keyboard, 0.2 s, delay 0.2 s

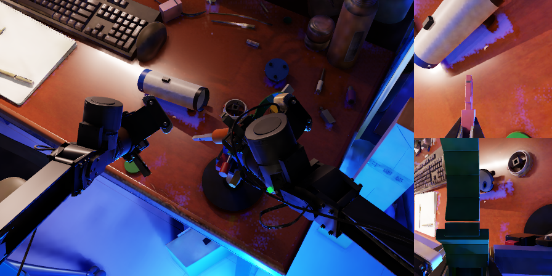R 34 674 375, -34 60 73, 60 73 -32, 28. L -161 783 451, 24 72 65, 53 46 -71, 8. Camera 879, -3 88 48, 100 3 0

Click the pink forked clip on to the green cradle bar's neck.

R> x28 L> d7 r8 s2 i2 e7 j3 x8
